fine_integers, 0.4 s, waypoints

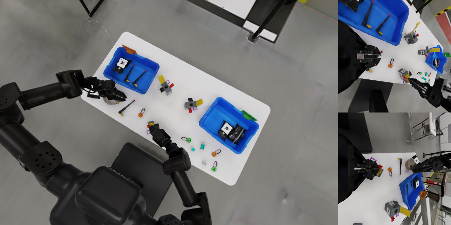R 312 60 92, 18 70 -70, 97 -23 1, 0. L 376 308 109, 16 -55 -82, -92 -37 7, 12. Camera 292 -82 1152, 15 9 -98, 52 -85 0
31209,5976,9202,-19804,-15667,-8475,0,37647,30817,10864,22322,-14678,6377,1236

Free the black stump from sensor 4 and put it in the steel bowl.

31066,5699,8713,-19936,-15649,-8298,0,37321,35447,9848,21436,-15030,7499,0
